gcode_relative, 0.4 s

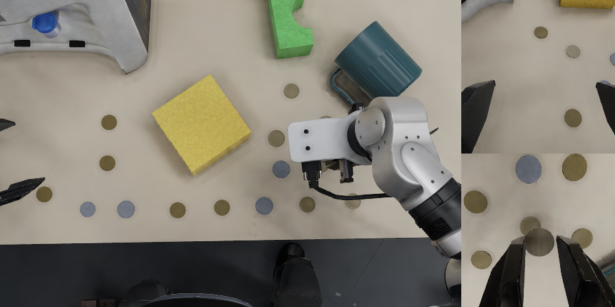R 277 -139 49, -3 27 -96, 99 13 0, 24. L 255 267 78, 39 -66 -64, -82 -56 7, 85. Camera 138 -15 852, 16 1 -99, 5 -100 0

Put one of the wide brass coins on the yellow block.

T1 G91 G1 X-3.8 Y46.5 Z13.2 A0.1 B0.3 C3.5 S13.3
